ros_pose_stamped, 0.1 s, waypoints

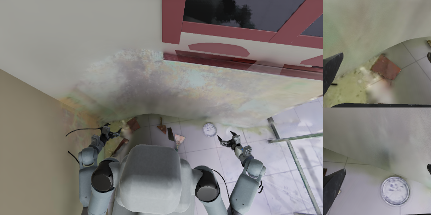R 297 -456 367, 74 31 -60, 38 -93 -1, 101. L 287 336 358, 76 -21 -61, -25 -97 2, 101. Camera 71 -17 1433, 34 2 -94, 8 -100 1
right_pose: {position: {x: 0.2968, y: -0.4561, z: 0.3675}, orientation: {x: -0.877, y: -0.170, z: -0.440, w: 0.089}}
right_gripper: {position: 0.1014}
left_pose: {position: {x: 0.2868, y: 0.3358, z: 0.3577}, orientation: {x: 0.892, y: -0.106, z: 0.435, w: 0.064}}
left_gripper: {position: 0.1014}

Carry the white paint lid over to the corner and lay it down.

right_pose: {position: {x: 0.3312, y: -0.4597, z: 0.2616}, orientation: {x: -0.877, y: -0.222, z: -0.413, w: 0.105}}
